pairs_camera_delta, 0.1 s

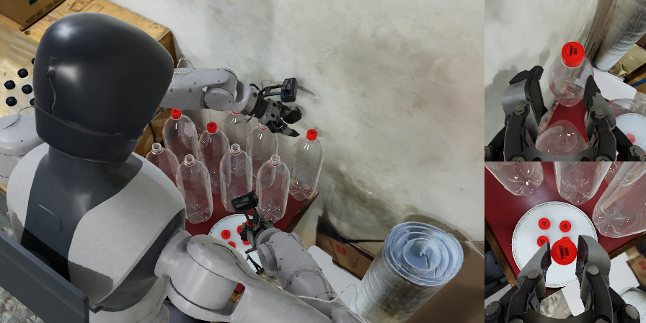R 22 179 1315, -30 -17 94, 91 -36 23, 29. L 154 -100 1309, 86 38 34, -14 82 -56, 43. Camera 1356, 0 -57 -82

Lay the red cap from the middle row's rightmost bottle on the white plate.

R: position x=-20 y=+33 z=+17 rotation rx=-1.0 ry=+0.0 rz=+0.7 grip=-29 | L: position x=+2 y=+3 z=-1 rotation rx=-0.1 ry=+0.1 rz=+0.1 grip=+1
